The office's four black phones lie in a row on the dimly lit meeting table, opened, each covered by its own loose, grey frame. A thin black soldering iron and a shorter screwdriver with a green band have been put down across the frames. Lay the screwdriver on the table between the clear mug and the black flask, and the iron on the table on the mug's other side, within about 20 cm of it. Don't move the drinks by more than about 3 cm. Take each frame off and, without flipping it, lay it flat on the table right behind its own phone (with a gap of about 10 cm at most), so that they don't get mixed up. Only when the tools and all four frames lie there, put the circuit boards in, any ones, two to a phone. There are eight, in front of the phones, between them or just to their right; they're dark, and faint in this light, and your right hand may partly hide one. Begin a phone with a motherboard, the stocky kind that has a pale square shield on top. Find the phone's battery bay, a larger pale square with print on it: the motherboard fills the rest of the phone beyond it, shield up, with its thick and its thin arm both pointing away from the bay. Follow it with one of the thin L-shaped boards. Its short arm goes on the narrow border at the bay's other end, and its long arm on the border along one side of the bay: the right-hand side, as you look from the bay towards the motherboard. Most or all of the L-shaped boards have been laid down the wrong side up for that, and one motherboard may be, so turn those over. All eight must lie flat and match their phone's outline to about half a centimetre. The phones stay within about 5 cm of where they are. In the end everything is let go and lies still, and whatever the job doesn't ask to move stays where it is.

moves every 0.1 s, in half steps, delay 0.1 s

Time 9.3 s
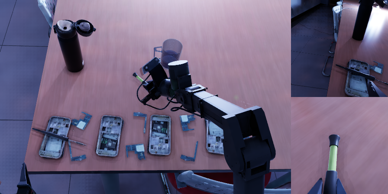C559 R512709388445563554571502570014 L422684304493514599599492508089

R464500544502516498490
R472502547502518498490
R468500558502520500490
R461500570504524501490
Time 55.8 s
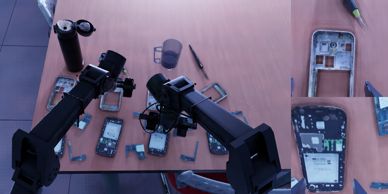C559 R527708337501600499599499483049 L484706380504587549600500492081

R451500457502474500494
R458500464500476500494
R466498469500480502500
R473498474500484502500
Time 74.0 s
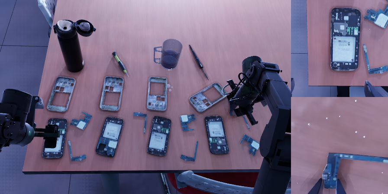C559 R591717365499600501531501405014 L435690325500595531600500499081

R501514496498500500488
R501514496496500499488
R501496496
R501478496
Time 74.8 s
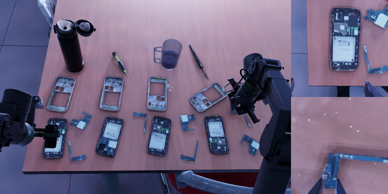C559 R591714364499600498531499405014 L435690325500595531600500499081

R502486500
R502488502
R502488502
R502488502
R502490502
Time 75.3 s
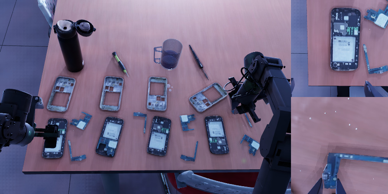C559 R590712364499600498531499405014 L435690325500595531600500499081

R502492502
hold
hold
hold
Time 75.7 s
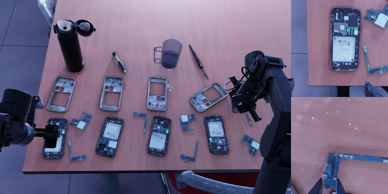C559 R591711364499600499531499405014 L435690325500595531600500499081

hold
R481492493501498508506 L508500499503502492500
R461486489502496516500 L516498500504504484500
R438478482500492528500 L526494501507508475495
R424478478500490534500 L530492504508510469495
R436482480498490528500 L526494503507508475494
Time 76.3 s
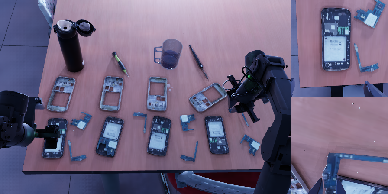C559 R584708362489599500532503405014 L438690325511594533599489496078

R436482480500490528500 L530494502508510473492
R430478479500490530500 L534492502510510469493
R440482482501492526500 L528492504510508473500
R438482482500492528500 L530490504510510473494
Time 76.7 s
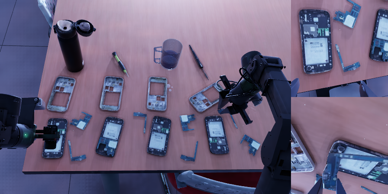C559 R573703359474596500536509407014 L443689325529589535596473491069

R432480479500490532500 L534490504510512469495
R443482485499492526500 L528490504508510473500
R438480482498490528500 L530490502510510471493
R430478479500490532500 L534490502510510467495
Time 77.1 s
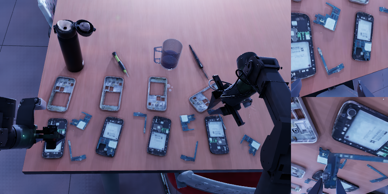C559 R564700356460591498538515409014 L448689325545582536589458485063

R442480482501492526500 L530490502510510473500
R440478482500492528500 L530486504510510471493
R432476481500490532500 L534488502510510467495
R443480485501492526500 L528492502508508473500
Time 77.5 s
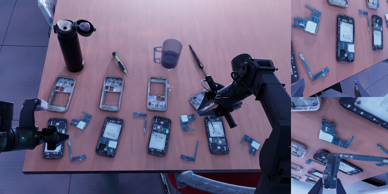C559 R554696352446584496539520410014 L453688325560571537580444478056

R440478484502492529500 L530490504508510471493
R434476481502492533500 L534490504510510467495
R445480487501494526500 L528490502508508473500
R439478486500492528500 L530488502510510471493
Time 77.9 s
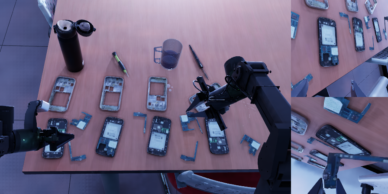C559 R544692349435575494539527412014 L458687326573558537568432472049

R434474483500492532500 L536488503511512465495
R445478487500494528500 L528490502508510473500
R442476484500494528500 L530486502508510471493
R434474481500492532500 L534486500511512465495
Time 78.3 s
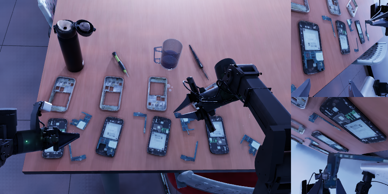C559 R534689347425566491539533414014 L463686326583543535554423466043

R445476487498494528500 L529488498508510471495
R441474486500492530500 L528482500510510471494
R436472482500492532500 L534484500511512465495
R447476485499494526500 L528488500508510473500
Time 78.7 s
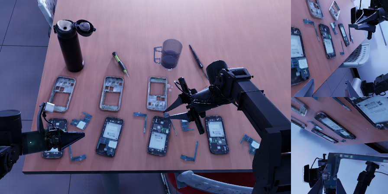C559 R524686344417554488537539416014 L468685327591526532538416461035

R443472485498494530500 L530482502511510473495
R438470484500492534500 L538482501512510469495
R451476488500494528500 L529486498509510475500
R447472485500492528500 L530480502508506483500
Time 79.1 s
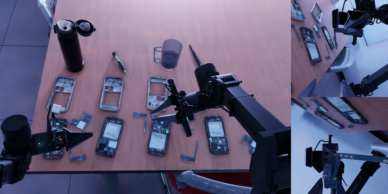C559 R514682341410541485535544417014 L475685327596509528521413456030

R442470482498492530500 L538486505506504487500
R430466479500490534500 L530492504503502492500
R432464479499490536500 L510492503
R442466484500490534500 L498494504
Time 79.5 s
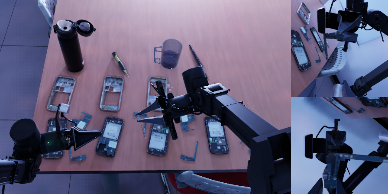C559 R504679338406528481530549418014 L480684328597501525513412454030

R445468485500490530500 L498496502
R465474489501492520500 L498496502
R471476488502492518500 L498496502
R473482487500492518500
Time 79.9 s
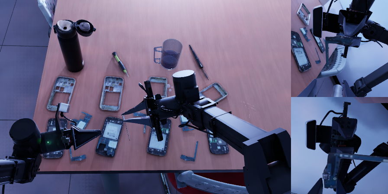C559 R495675336403514479526553419014 L480683328597501525513412454030

R472482486502492518500
R481488488500492512500
R485492490501492508500
R487496490499494508500
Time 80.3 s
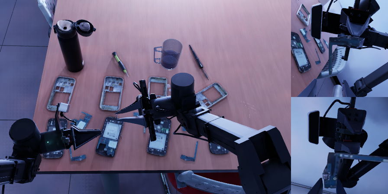C559 R491672335403507478522555420014 L480683328597501525513413453030

R483498488501494508500
R485496490503494508500
R485496490501494508500
R487498490501494508500
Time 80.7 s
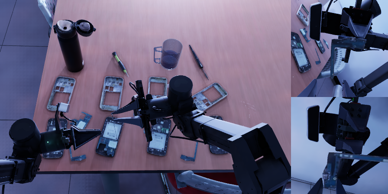C559 R488671334403503476522556420014 L480683328597501525513413453030

R489498491501496506500
R495502493
R499504496
R500506498
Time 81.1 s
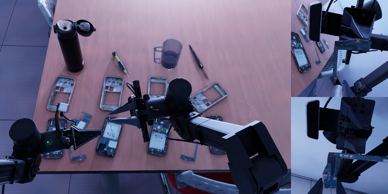C559 R486670333403500474521556420014 L480683328597501525513413453030

R500508498
R500508498
R501504496
hold
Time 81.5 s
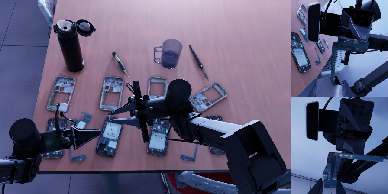C559 R486671333403500474521556420014 L480683328597501525513413453030

hold
hold
L514498502
L526498503
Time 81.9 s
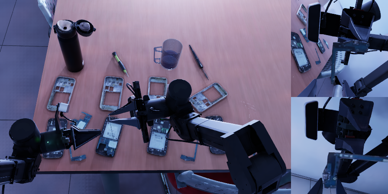C559 R486671333403500474521556420014 L480683328597501526513413453030

L528498506
L524502505
L519504507500500502500
L518504504
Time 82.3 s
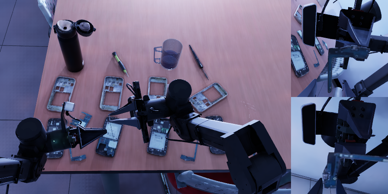C559 R486671333404500474521556420014 L485682329597501526513413452030

L515506506
L518506504
L518506504
L512504504
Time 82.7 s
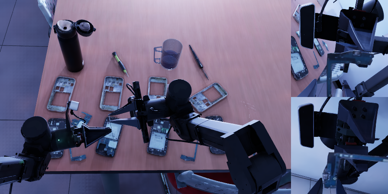C559 R486671333404500474521556420014 L487682329597501526514413452030

L506504503
L504504502
L504506501
L502506500
hold
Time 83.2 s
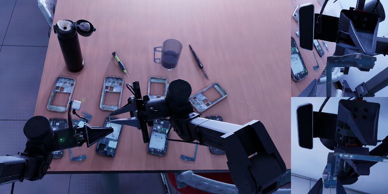C559 R486671333404500474522556420014 L488683330597501526514413452030

hold
hold
hold
hold
L500500500500500500471
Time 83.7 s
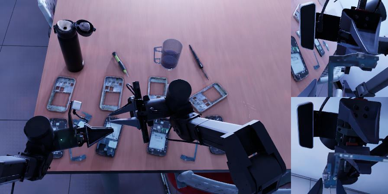C559 R486671333404500474522556420014 L489683330597501526514413452029

L500500500500500500471
L500500500500500500484
hold
hold
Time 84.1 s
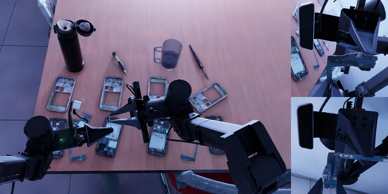C559 R486671333403500474521556420014 L489683330597501525514413452005

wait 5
R500500500500500500515 L500500502498500500506
R500500500500500500515
R500500500500500500510
L500496498
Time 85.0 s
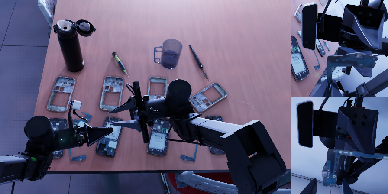C559 R486671333404500474522556420027 L488683330597502526514413453005

L500496498
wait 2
R519502507 L490498497502500502500
R541504513502502498500 L478500495501500504500
R556512517509510493500 L478506497498500512500
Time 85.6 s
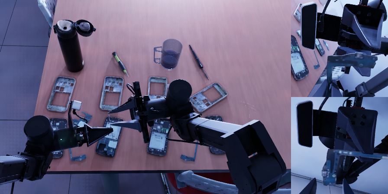C559 R488671333404500473522557421028 L488683330597502526514413453005

R558518518516518488500 L484512500493500519500
R555530515522522483500 L489520507490500529500
R553540515525526479500 L491526511489500537500
R551542513527528477505 L490534513486500543500
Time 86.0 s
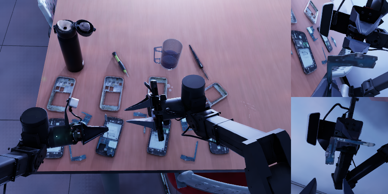C559 R499674336402509485517563424028 L485684331596515525525414456005

R549540512527528475505 L491536511484500544500
R547538514530526474500 L493536507484500544500
R548538516528524471500 L493534505486500545500
R549538514526518467500 L493536507486500545500
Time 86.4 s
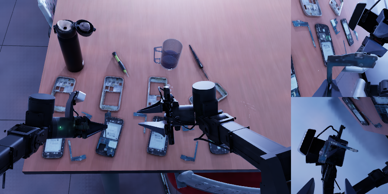C559 R507680338403525504516573434032 L484688335588541524547420463005

R549538514525512465500 L491538509484500544500
R547536512523506461500 L491536507484500544500
R545534512521502458500 L491534507484500544500
R541530509520498456500 L491532507484500544500
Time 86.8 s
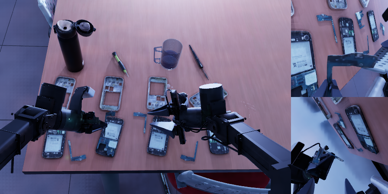C559 R515686341411544516528578444032 L483693338574564520567433468005

R541532507518496456500 L491532507484500544500
R541530507516494456500 L489532505484500544500
R543530508516494458500 L489532505484500544500
R543532508514490457500 L487532506482500544500
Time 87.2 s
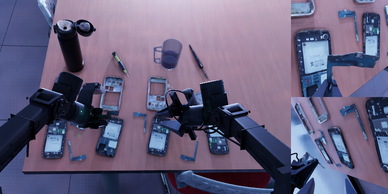C559 R522691343425563520550574454032 L482698341554583515583451473005

R543534508512488457500 L487530506482500544500
R541532507510484457500 L486530502482500544500
R542532505506480456500 L486530502482498544500
R542530505501476458500 L486530500484498542500
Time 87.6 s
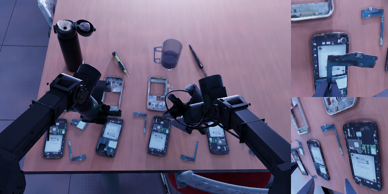C559 R529695346441578521570562465032 L482703345531595508593472475005

R540530503497474459500 L484528500485498540500
R536528501495472463500 L486524496488498533500
R536528499493470463500 L487520494489498527500
R536528499493470463500 L487520494489500521500
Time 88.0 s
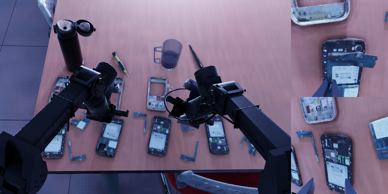C559 R535700348458590513587544478032 L481707347511599502597490477005

R537526497493470463500 L489520495492500517500
R535526496493470463500 L489526493492500513500
R533522496492472465500 L491526491495500509500
R525516495493480475500 L493520491497500506500
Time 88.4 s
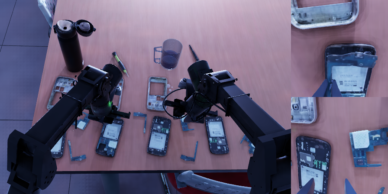C559 R540704350477597505597524494032 L480712347503600498597496477005

R523514495495484479500 L495510495
R521512495494486481500 L494500497
R521512497494486481500 L495496495
R521510497494486483500 L495496495
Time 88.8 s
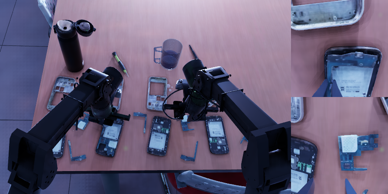C559 R543706350488599502599512504032 L480714347503600498597497477005

R521512495496486481500 L495496493
R519512494494486481500 L495496493
R515510494496490485500 L495496493
R513506494495496491500 L497496496
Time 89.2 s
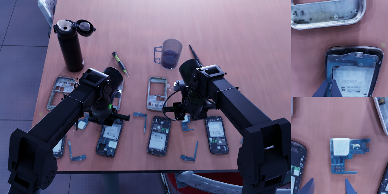C559 R546708351497600501599503512032 L480714347502600498597498477005

R509502493497498494500
R507502491497500496500
R507502491
R507502493
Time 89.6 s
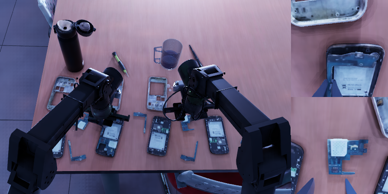C559 R546708351499600501599501513032 L479714346501600497597498477005

R507502493
R505502495
hold
hold
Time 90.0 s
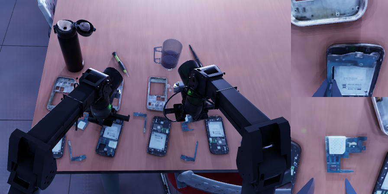C559 R547708350500600500599500513032 L479714346501600497597498477005

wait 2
L500502500498498500500
L500504500498496500500
L500508500
L500514500
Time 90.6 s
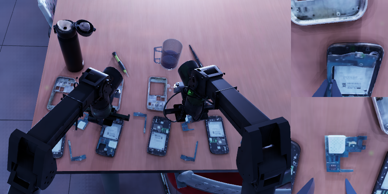C559 R547708350500600499599500513032 L479713346501600497598498478005

L500514500
L502508502
L502506502
L502504502
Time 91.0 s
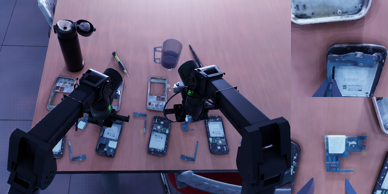C559 R547708350500600499599500513032 L479714346501600497598498479005

L502504502
L502504502
L502504502
L500504502
L500504502
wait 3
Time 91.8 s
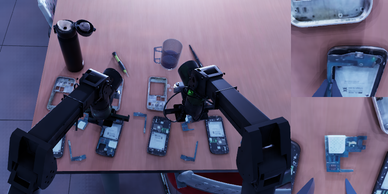C559 R547708350500600499599500513032 L479715346501600497598498479005

hold
L500500500500500500514
L500500500500500500511
L500500500500500500507
hold
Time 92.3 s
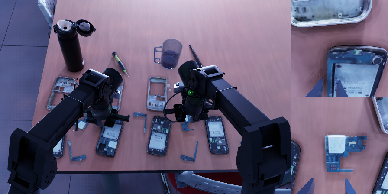C559 R547708350500600499599500513032 L479715346501600497598498479016

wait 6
R500518502
R502538502
R499546504
R499542504
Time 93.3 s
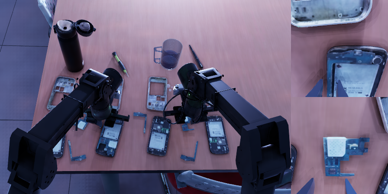C559 R547712350500600499599500513032 L479715346501600497598498479016

R499532506
R499526504
R499520504
R499516504
